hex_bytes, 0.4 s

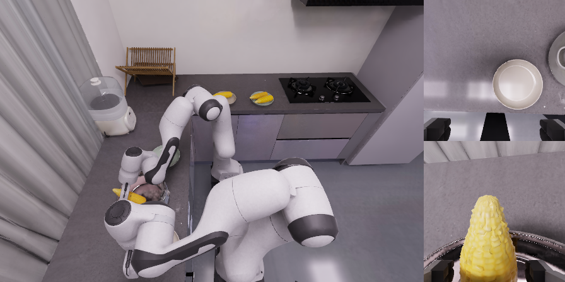R -452 977 527, -36 90 -26, -17 21 96, 63. L -246 796 219, -2 100 -2, -5 2 100, 78. Camera 1119, 0 74 68, 100 0 0

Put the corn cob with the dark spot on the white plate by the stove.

8007FD805800800800B89800800800800800800000
